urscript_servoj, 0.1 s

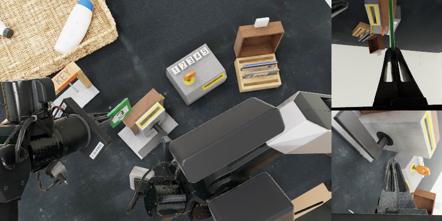R joints 80 117 -88 26 -74 -17, 268 37 119, 77 -2 -64, 59 -35 73, 0. L joints -32 97 -131 78 -11 -136, 347 118 238, 12 -58 -81, 96 26 -4, 4. Camera 199 76 817, 18 -10 -98, -49 -87 0
servoj([1.3904, 2.0392, -1.5369, 0.4467, -1.2867, -0.2967]) # right
rq_move(255) # right
servoj([-0.5615, 1.6860, -2.2794, 1.3545, -0.1903, -2.3746]) # left
rq_move(244) # left

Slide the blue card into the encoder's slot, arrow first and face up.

servoj([1.3521, 1.9868, -1.5548, 0.5798, -1.2386, -0.3296]) # right
servoj([-0.3852, 1.7360, -2.3800, 1.4630, -0.2951, -2.2655]) # left
rq_move(255) # left
